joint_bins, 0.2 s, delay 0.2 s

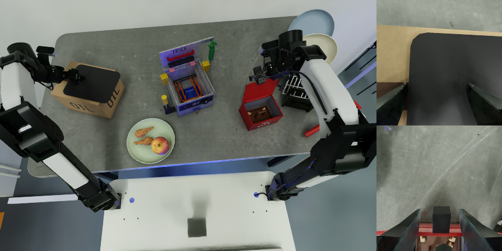R joints 2 94 84 -51 -7 -12, 406 -275 177, 43 12 -89, 26 -96 0, 43. L joints 26 118 107 -55 27 36, 467 450 146, 49 -25 -84, -28 -95 11, 64. Camera -38 14 801, 38 -1 -92, -5 -100 -2

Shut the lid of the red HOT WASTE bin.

128 128 128 128 129 128 71 128 128 128 128 128 128 188
